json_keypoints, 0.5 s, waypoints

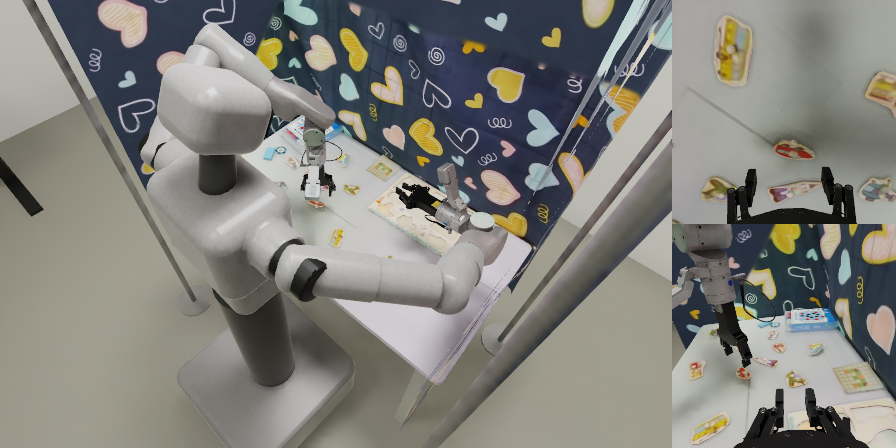R 487 -116 180, 4 98 -17, 100 -5 -7, 22. L 370 118 81, 0 -2 -100, -68 73 -1, 68. Camera -247 -557 1118, 43 42 -80, 70 -72 0
{"right": {"points": [482.5, -233.8, 200.2, 466.6, -114.4, 181.6, 508.3, -116.7, 178.5]}, "left": {"points": [370.0, 120.3, 201.0, 339.8, 150.6, 80.6, 399.6, 86.1, 81.4]}}

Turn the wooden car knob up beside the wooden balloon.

{"right": {"points": [482.7, -233.8, 200.3, 466.5, -114.5, 181.6, 508.5, -116.7, 178.5]}, "left": {"points": [376.2, 131.8, 194.4, 353.0, 170.2, 74.3, 398.2, 92.5, 74.4]}}
